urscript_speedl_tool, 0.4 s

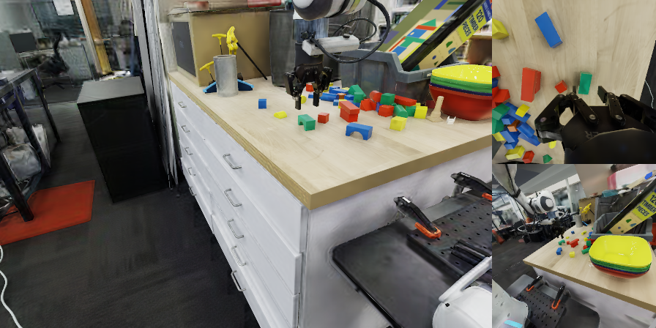R 160 238 770, 0 100 0, -94 1 -34, 53. Camera 306, -3 48 88, 100 6 0

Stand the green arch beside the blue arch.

speedl(in_tool([0.001, 0.003, 0.050, 0.00, 0.01, 0.29]), a=5)
rq_move(98)
